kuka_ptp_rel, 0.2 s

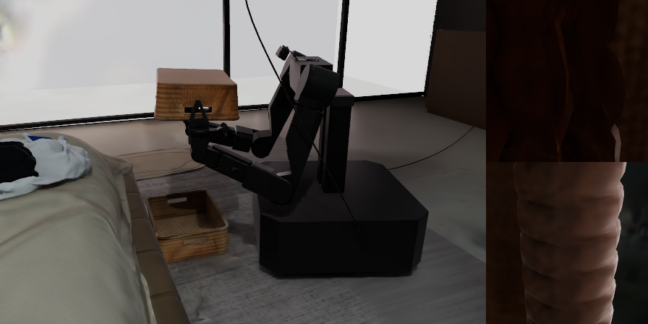R joints -25 3 3 -80 -1 6 -75, 570 -186 611, 0 7 100, 13 -99 7, 8. L joints 19 -8 -15 94 4 23 68, 512 188 635, -1 0 100, 13 -99 0, 10. Torso joints 327. Base. Camera 410 1596 941, -3 -94 -34, -100 3 0

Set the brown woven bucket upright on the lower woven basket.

R: GRIP(0.0)
L: GRIP(0.0)
SET_base({forward -3.2, left -9.6, turn_left 0.76})
